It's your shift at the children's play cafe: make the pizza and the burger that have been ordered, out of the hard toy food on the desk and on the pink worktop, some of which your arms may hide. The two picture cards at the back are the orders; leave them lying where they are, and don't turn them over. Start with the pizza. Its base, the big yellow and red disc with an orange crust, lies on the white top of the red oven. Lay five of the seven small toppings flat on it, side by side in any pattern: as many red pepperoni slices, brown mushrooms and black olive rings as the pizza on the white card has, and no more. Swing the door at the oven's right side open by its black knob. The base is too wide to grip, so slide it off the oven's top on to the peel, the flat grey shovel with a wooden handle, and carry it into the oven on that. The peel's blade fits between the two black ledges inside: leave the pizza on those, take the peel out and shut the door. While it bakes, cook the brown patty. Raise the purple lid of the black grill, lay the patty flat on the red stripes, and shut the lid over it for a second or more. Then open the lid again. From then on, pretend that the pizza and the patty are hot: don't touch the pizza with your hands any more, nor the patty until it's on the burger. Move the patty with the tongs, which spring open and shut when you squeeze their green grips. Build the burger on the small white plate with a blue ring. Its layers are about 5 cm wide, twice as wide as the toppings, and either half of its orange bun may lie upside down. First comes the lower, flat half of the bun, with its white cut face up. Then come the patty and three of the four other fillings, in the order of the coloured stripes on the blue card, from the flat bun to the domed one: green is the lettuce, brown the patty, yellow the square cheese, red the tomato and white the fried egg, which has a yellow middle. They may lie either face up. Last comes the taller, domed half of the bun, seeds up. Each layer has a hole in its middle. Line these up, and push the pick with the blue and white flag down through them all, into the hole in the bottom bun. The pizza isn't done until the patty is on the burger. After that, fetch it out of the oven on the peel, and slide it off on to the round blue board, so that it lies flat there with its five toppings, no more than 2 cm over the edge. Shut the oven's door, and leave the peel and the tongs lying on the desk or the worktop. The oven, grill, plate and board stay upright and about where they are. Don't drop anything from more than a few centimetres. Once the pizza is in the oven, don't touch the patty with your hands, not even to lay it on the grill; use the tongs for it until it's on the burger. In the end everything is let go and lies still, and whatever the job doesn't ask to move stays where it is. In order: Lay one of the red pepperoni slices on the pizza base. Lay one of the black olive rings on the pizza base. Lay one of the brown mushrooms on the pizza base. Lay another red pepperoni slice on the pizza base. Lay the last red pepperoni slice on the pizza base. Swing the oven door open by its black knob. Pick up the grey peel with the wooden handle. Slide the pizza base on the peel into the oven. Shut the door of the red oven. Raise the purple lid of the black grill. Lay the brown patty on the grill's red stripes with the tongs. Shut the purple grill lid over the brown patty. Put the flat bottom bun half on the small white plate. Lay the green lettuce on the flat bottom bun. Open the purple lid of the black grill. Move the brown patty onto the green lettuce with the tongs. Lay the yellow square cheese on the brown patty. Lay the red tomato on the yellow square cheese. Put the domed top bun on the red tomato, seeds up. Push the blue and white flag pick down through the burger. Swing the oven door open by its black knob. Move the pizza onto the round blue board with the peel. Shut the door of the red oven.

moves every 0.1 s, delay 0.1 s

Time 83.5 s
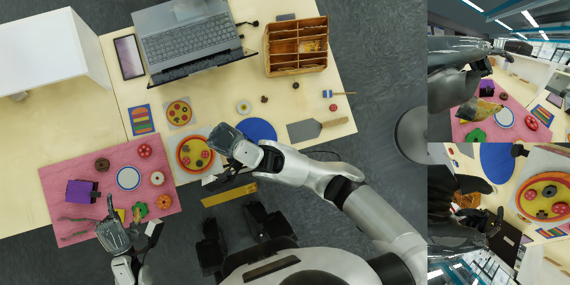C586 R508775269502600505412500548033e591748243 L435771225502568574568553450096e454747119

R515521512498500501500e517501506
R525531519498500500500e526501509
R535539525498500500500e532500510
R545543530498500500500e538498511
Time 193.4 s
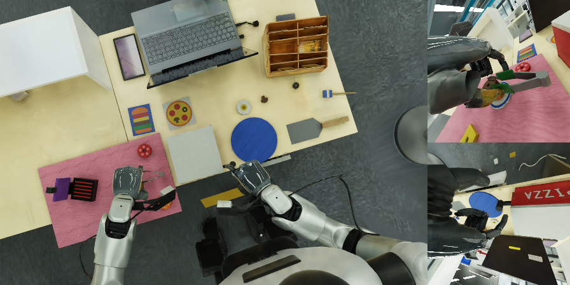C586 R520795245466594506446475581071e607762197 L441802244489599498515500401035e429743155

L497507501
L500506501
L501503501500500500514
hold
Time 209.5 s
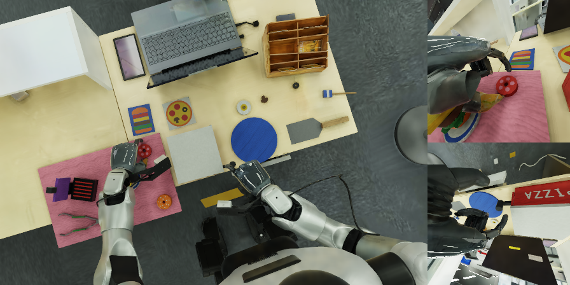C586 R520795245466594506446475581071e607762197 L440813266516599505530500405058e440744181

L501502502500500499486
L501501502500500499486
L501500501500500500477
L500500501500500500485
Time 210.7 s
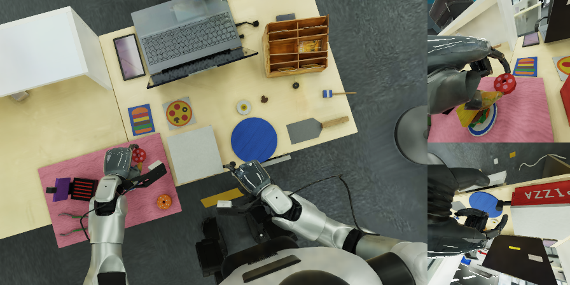C586 R520795245466594506446475581071e607762197 L437798259518598505530500404046e430741168

L487484482
L493497492
L499501498
hold
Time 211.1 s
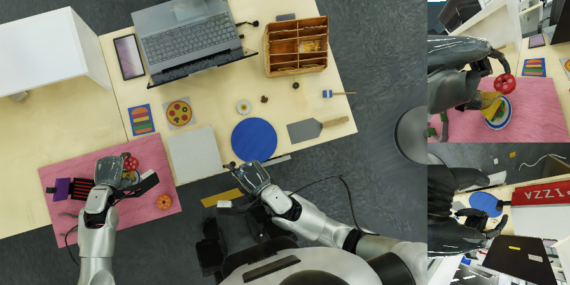C586 R520795245466594506446475581071e607762197 L434794254517598505530500405046e425739161

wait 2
L492504487e495497490
L479509464e487490471
L474511456e485487466
L482508472e491492480
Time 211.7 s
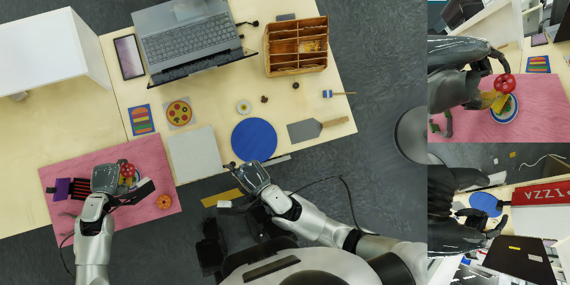C586 R520795245466594506446475581071e607762197 L428796244517598505530500404046e423737156

L494502492
hold
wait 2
L500504500
L500508499
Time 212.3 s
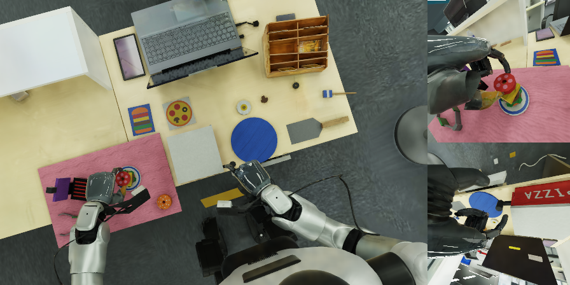C586 R520795245466594506446475581071e607762197 L426797242517598505530500405046e422736152

L500509498
L501508499
L501505500500500500514
L501502500500500500507
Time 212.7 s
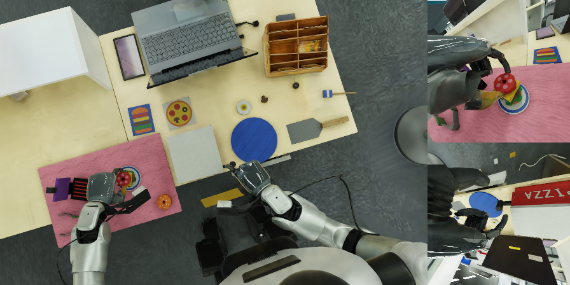C586 R520795245466594506446475581071e607762197 L427800242517598505530500405046e422737153

L500501500500500500516
L500500500500500500515
L500500500500500500509
hold
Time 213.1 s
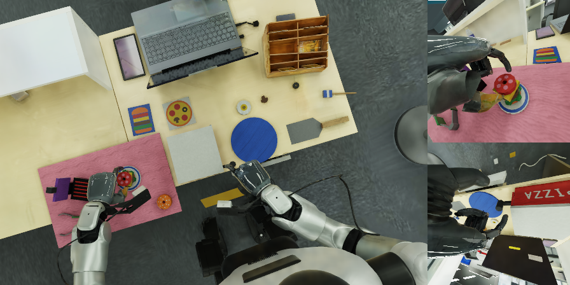C586 R520795245466594506446475581071e607762197 L427800242517598505530500405058e422736153

L500489500
L500477500
L498482500
L497495499
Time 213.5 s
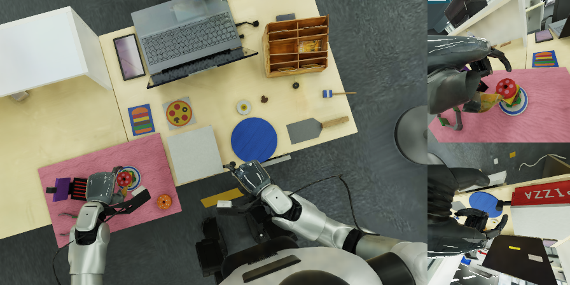C586 R520795245466594506446475581071e607762197 L427794242517598505530500404058e421735152

hold
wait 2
L509503494499502501500e502502496
L531509483497508502500e508508488
L555514469497514504500e516514478
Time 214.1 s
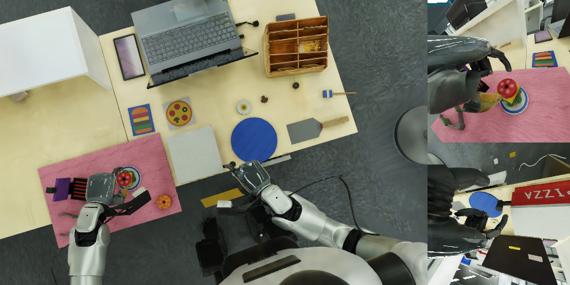C586 R520795245466594506446475581071e607762197 L431795240514599503525499403058e423736148

L569513460498515505500e522517469
L566507457499514505500e524515465
L553500463500510504500e522511468
L533498475500505503500e515506478
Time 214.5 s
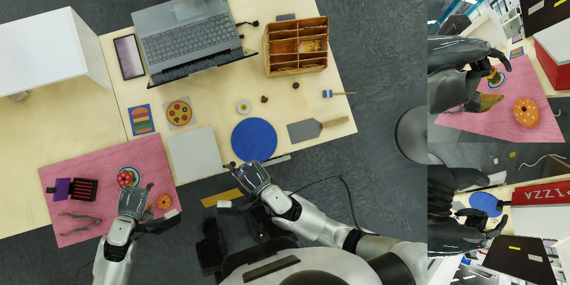C586 R520795245466594506446475581071e607762197 L455797225505600500506500400058e429741139

L515499488e507502490
L503500497
hold
hold
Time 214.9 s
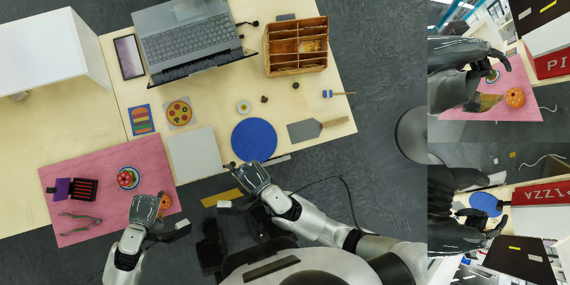C586 R520795245466594506446475581071e607762197 L459797222504600500504499400058e432742135

hold
L500510500
L501520500
L502522499
L501518501
L501517501
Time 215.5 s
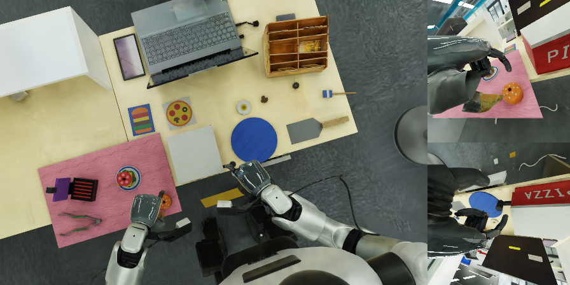C586 R520795245466594506446475581072e607762197 L458805222504600500504499400058e434744136

L501516501
L501516501
L501517501
L502512501
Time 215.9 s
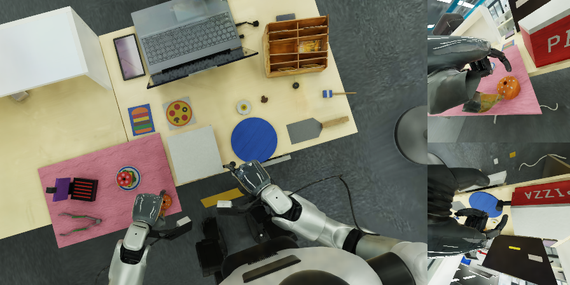C586 R520795245466594506446475581072e607762197 L458812222504600500504499400058e436746137

L502507501
L501503501500500499486
L501502501500500499486
L500501501501500500478
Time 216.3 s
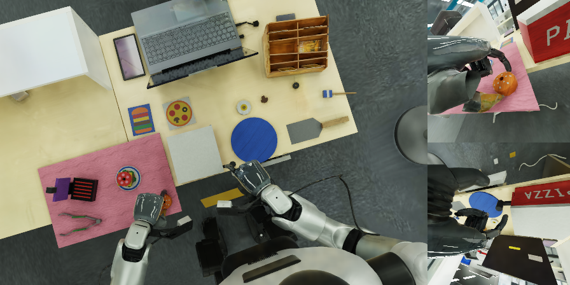C586 R520795245466594506446475581072e607762197 L459814222505600499505499400052e437747138

L500501501500500500484
L501500500500500500485
L501500500500500500485
L494481504
L487462509
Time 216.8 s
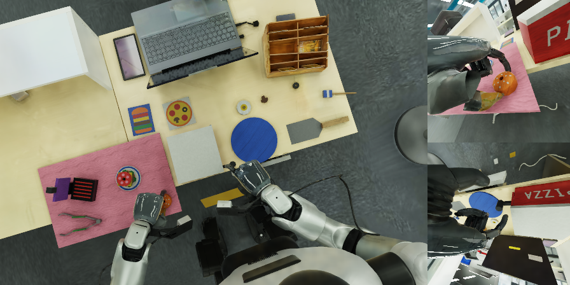C586 R520795245466594506446475581072e607762197 L459812222505600499505499400051e435745139

L475456516
L469459519
L466459521
L466459522
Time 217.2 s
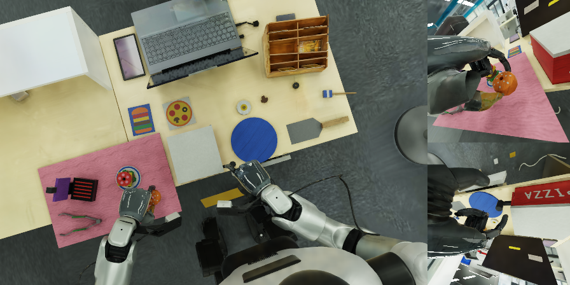C586 R520795245466594506446475581072e607762197 L448795229506600499505499400051e429741140

L479474514
L492490506
hold
hold
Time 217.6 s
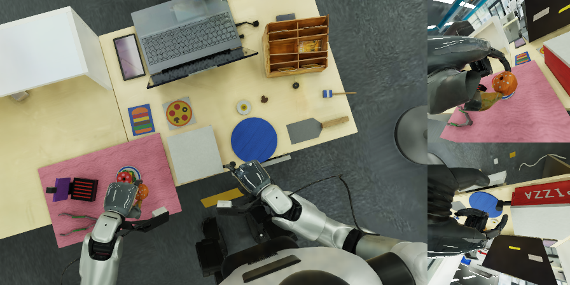C586 R520795245466594506446475581072e607762197 L443789232504600500505500400051e424738143

L499501503500501499490e497498505
L495505510500502498490e492495514
L484509518500502498490e487490524
L471509523e483484530
L460504524501499502490e482481530
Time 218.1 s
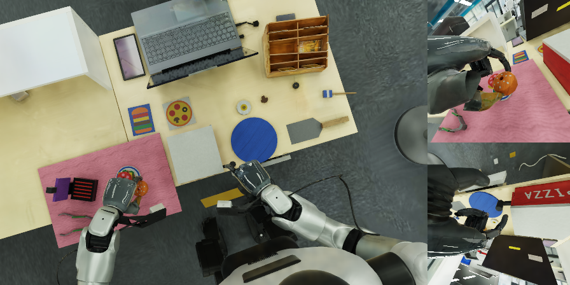C586 R520795245466594506446475581072e607762197 L439794236509600498502498400051e421735149

L457499522501498504490e485481525
L468496516502498504490e490486516
L484495509502499502490e495493507
L495497503
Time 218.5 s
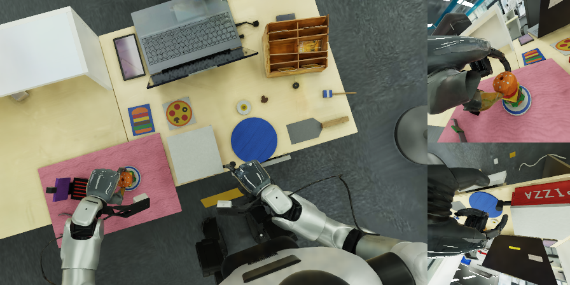C586 R520795245466594506446475581072e607762197 L427794242505600500504499400051e417730157

hold
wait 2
L499503500
L499507499
L500508499
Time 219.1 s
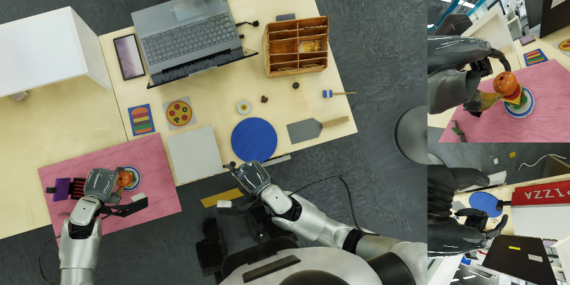C586 R520795245466594506446475581072e607762197 L426795242505600500504500400051e417730157

L501507500
L501505500500500500514
L502502500
L502501500500500500512
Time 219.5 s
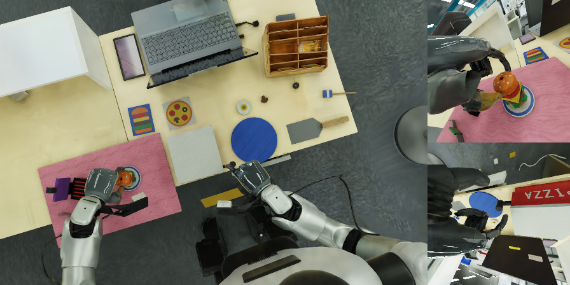C586 R520795245466594506446475581072e607762197 L426796242505600500504500400054e417730158

L501500500500500500506
hold
hold
L501483499
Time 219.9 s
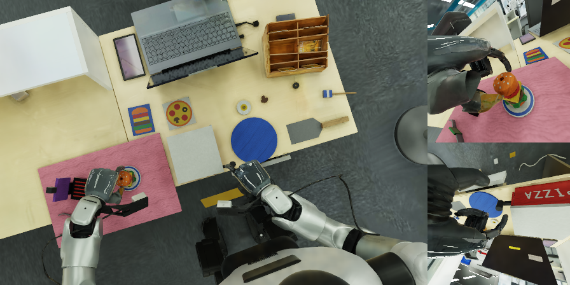C586 R520795245466594506446475581072e607762197 L426796242505600500504500400058e417730157

L501465500
L497473500
L495491500
L498500499
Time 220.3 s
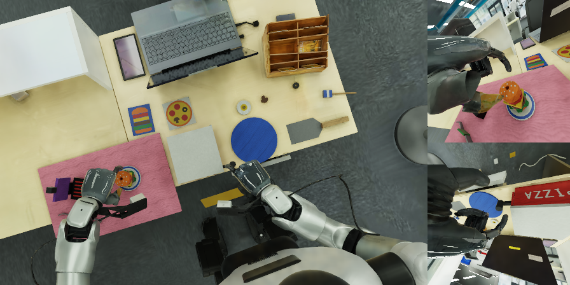C586 R520795245466594506446475581072e607762197 L426788242505600500504500400058e414727155

hold
hold
R505500503500501500469
R508500506500501500469
R509501507500501499487
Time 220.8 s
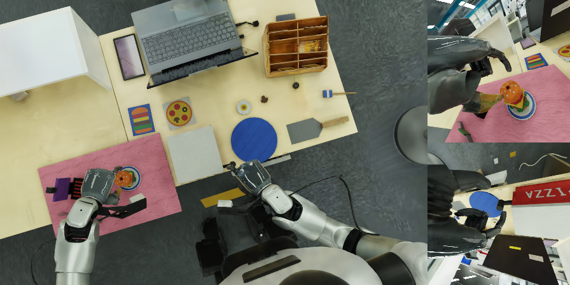C586 R521795246466594506447475581042e608762197 L426788242505600500504500400058e414727155

R507501506
R506500506500501500500
R506500506500502500500e500500496
R505500505e499500496
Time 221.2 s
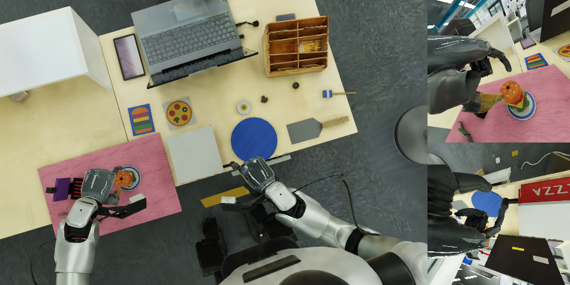C586 R524795249467594507448476582042e609762197 L426788242505600500504500400058e414727155

R505500503499501499500
R503500503
hold
hold
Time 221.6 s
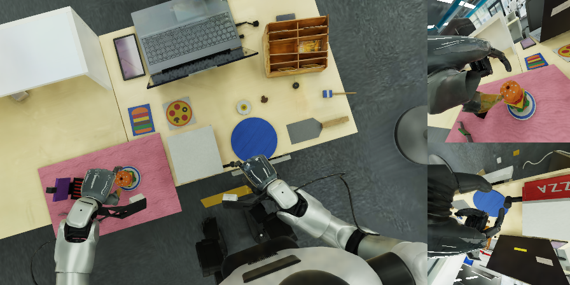C586 R525795249468594507448477582042e610762197 L426788242505600500504500400058e414727155

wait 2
R508506509500501498500e502500504
R528520534500504492500e507501516
R557534566499508485500e513501533
R586536594498514481500e518499546
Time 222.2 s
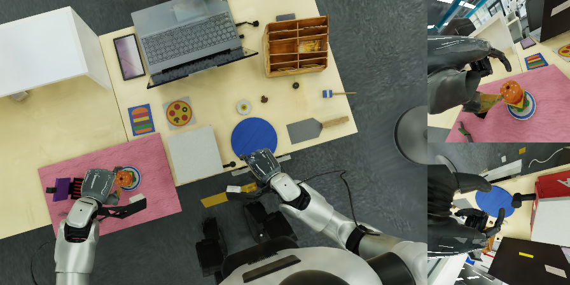C586 R537803262479597506450483585042e612762204 L426788242505600500504500400058e414727155

R608525610497519482500e521494554
R619507611496522486500e523489556
R619489600496524491500e523484553
R606476580497523497500e521482545
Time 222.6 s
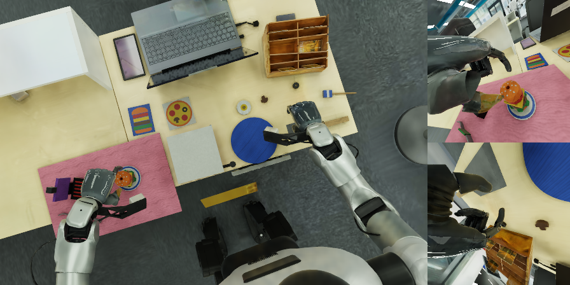C586 R583808305501600502476498597042e620759223 L426788242505600500504500400058e414727155

R583474557498519501500e517484534
R550481532499512502500e511489521
R519492512500505501500e504495508
R503499502
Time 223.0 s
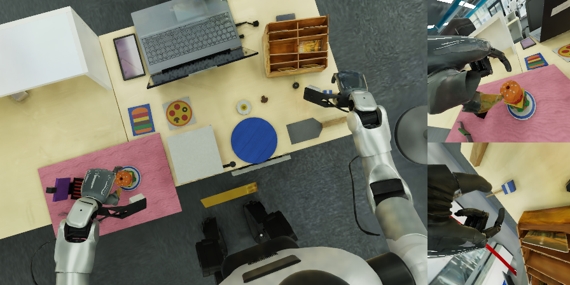C586 R606801320500600500494500600042e625754234 L426788242505600500504500400058e414727155

hold
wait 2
R499511498
R499522497500499500500
R498525496
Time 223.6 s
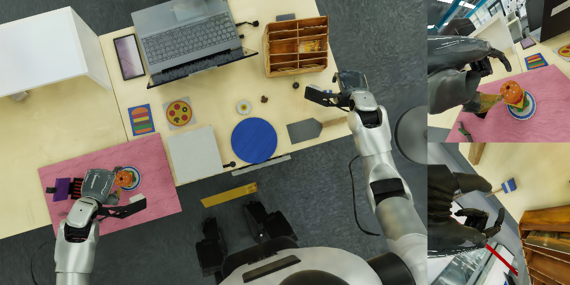C586 R606805320500600501494499600042e625754234 L426788242505600500504500400058e414727155

R499522498
R499519500
R499519500
R499511499
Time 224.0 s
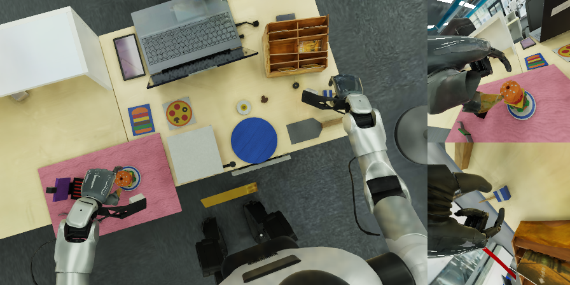C586 R606814320500600500494500600042e623754235 L426788242505600500504500400058e414727155

R498506499
R499504500
R499504500499500500486
R499502500500500500486
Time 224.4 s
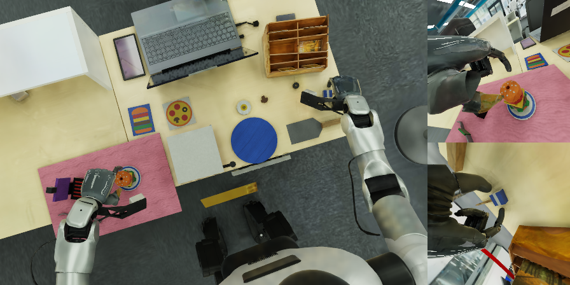C586 R606816319500600500494500600037e622754236 L426788242505600500504500400058e414727155

R498501500500499500481
R499502500500499500487
R499502500500500500480
R500503499499500500480
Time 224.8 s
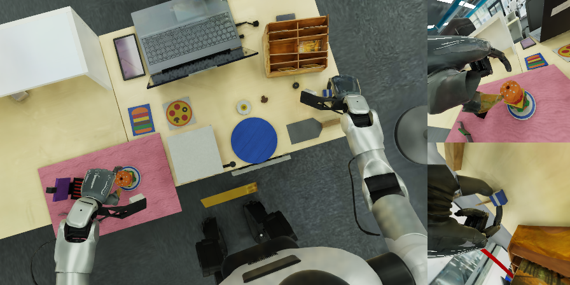C586 R606816320499600501494499600025e622754236 L426788242505600500504500400058e414727155

R500503498499500500480
R500503498
R500503498
R500503497
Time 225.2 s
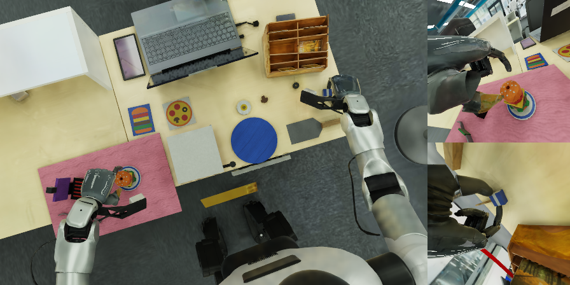C586 R606816320499600501494499600025e622754236 L426788242505600500504500400058e414727155

R500491497
R500479497
R501483501
R501494501
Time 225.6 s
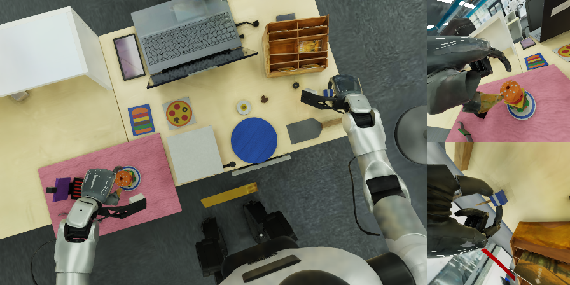C586 R605811320499600500494500600025e623754235 L426788242505600500504500400058e414727155

hold
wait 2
R490493493498496502490 L513493502502501499500
R480485486495493505490 L525486504504502499500
R475482484494491506490 L532483505505503499496
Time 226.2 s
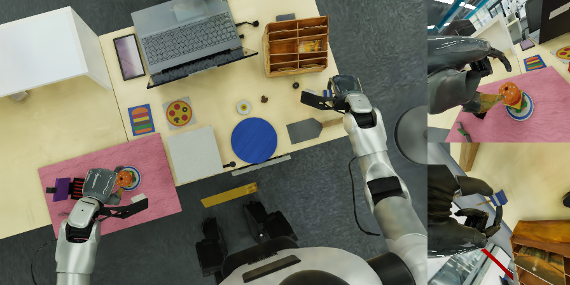C586 R601808317496600496489504599025e624755234 L431785243505600503503503400058e414727155

R475482485494491506490 L531483504504503498500
R475482485494491506490 L531483504505503498500
R475482485494491507490 L532483505505502499500
R474482485494491507490 L533484505505502498500
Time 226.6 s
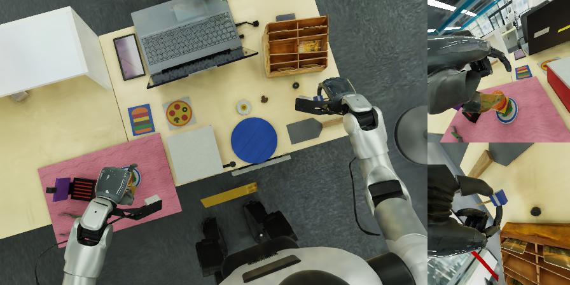C586 R591801310488598485476512596025e624755233 L443778245507599509500509400058e415728154

R474481485494491506490 L533483505505503498500
R472480485495491507490 L532483505505503498495
R472481485495492507490 L533482505505503498495
R473482485494492507490 L533482505505503498495
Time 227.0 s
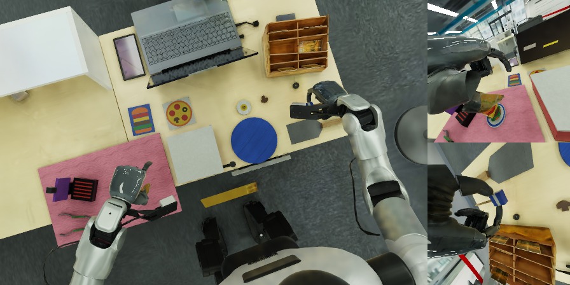C586 R581794303482595474463518591025e622755234 L455771247510598515497516401055e417730156

R473481486494491507490 L533482506506503498500
R474480486495491507490 L533482506506503498500
R473480486495491507490 L533482506505503498500
R473481485494491507490 L533482506505503499495
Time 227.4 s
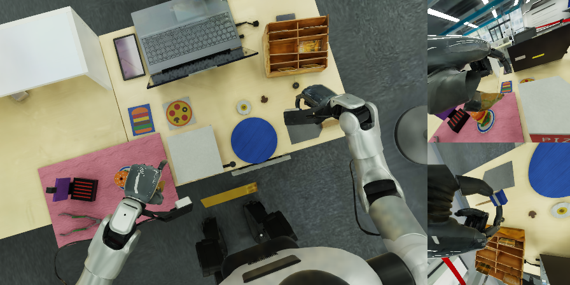C586 R571787297477590463450522584025e619754236 L468765249512597522493522403053e419733159

R472480485494491507490e494496510 L533481506506503499495
R472480485494491507490e495495510 L534481506506503498500
R476482487495491505490 L534481506506503498500
R475482486494492506490 L534480506506503498500
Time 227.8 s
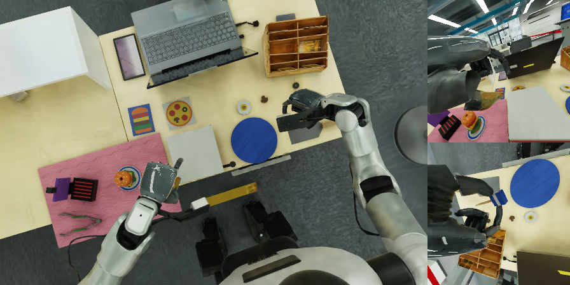C586 R560779290474584452438524574025e615753239 L480758252514595528490530405047e424737164

R473481485494492507490 L533480505506503497500
R473481485494492507490e495493511 L533480505506503497493
R475482485494491506490 L533481505505502498493
R476484486494491505490 L534480506505502498495
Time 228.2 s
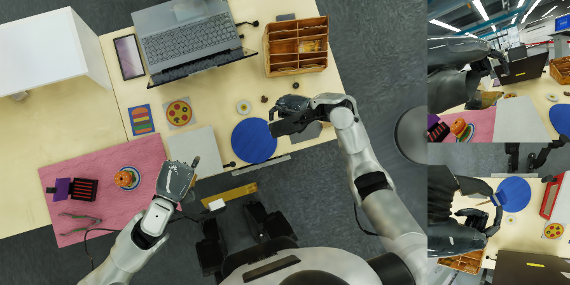C586 R549771283473576441427524564025e611751242 L492751254517592534488536408040e429740170

R474482486494491506490 L535479506506503498500
R474482485494491506490 L534479506506503498500e527513516
R474482485494492506490 L534479505506503498500e529514514
R474482485494492506490 L535480504505503497500
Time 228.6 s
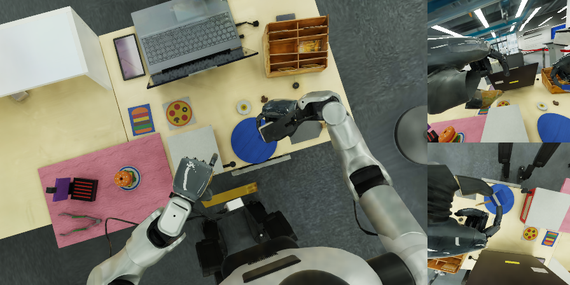C586 R539764277474567430418522552025e607748246 L505744256519589540486543411039e437744177

R474482485494491506490 L534481504505503497500
R474482485495491506490e490489512 L521487503504502498500
R474482484494491507490e490488512 L508494501e514507499
R477484486495492505490 L501498501e512508495
